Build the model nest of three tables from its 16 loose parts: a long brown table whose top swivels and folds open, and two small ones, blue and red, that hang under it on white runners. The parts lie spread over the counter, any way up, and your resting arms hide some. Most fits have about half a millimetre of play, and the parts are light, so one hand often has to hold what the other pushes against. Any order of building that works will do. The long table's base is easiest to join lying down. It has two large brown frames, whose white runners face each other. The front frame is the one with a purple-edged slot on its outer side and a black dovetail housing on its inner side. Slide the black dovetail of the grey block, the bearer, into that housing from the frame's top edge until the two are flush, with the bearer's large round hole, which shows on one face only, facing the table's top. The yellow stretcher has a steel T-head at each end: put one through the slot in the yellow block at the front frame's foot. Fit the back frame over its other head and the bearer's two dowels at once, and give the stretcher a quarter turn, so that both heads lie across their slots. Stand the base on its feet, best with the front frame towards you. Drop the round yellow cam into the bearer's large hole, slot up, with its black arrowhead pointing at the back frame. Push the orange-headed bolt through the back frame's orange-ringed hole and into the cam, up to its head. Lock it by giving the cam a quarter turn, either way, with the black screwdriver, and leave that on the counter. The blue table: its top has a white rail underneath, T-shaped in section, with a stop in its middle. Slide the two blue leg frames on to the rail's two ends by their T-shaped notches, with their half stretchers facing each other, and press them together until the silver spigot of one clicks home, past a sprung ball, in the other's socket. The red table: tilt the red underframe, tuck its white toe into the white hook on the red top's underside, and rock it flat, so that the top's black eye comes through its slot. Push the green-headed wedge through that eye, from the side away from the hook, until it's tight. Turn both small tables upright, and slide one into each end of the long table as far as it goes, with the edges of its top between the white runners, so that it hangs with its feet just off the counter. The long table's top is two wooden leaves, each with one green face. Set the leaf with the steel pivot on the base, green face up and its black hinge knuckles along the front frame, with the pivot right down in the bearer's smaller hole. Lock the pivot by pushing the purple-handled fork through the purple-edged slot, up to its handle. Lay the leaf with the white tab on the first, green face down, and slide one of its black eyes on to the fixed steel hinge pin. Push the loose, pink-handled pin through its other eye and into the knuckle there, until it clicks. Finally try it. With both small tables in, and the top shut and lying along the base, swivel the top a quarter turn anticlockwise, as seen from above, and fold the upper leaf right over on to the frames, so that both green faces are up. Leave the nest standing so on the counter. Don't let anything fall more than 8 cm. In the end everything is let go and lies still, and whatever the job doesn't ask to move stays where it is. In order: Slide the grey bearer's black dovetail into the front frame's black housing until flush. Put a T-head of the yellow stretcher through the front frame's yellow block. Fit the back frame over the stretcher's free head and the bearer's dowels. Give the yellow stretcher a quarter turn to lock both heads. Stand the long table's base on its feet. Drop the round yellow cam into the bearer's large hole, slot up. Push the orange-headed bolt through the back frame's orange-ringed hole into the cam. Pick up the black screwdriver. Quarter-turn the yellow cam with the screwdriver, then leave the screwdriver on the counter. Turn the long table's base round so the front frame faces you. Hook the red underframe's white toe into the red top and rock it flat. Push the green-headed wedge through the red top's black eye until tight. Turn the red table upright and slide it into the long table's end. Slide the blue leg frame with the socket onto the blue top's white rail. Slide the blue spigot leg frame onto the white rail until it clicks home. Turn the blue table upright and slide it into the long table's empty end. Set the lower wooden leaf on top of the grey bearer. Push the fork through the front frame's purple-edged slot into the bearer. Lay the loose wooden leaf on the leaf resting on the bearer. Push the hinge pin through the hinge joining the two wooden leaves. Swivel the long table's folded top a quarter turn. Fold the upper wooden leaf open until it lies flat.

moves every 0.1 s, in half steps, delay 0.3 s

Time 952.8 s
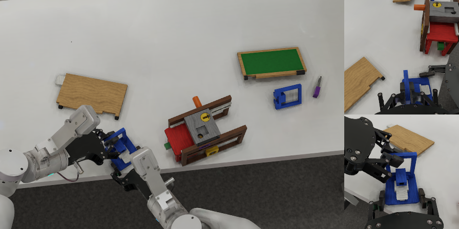C567 R481761331448543574582500558061e580694253 L475749340566558548558502418008e431679237

R500500500500500500509
hold
hold
hold
hold
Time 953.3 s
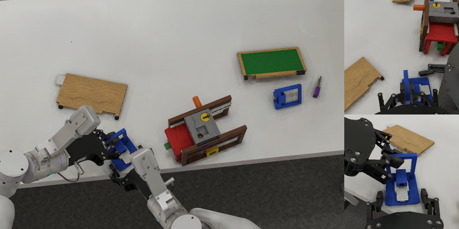C567 R481761331448543574582500558070e580694253 L475749340566558548558501418008e431679237

R505498492
R509494487
R521486470
R530476456
R544476453500500500460
R554476458500502500460
R557478461500502500460
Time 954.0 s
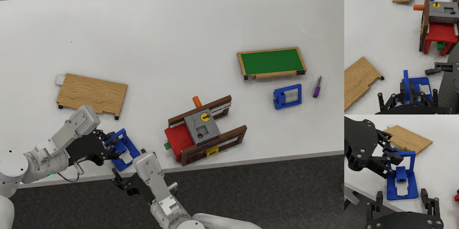C567 R483758326448543574582500557070e585694253 L475749340566558548558501418008e431679237

R563480469500504500479
R572484480500506498491
R574486484502504498500
R575488492502504500500e564494477
R576490498502508500500e560494473
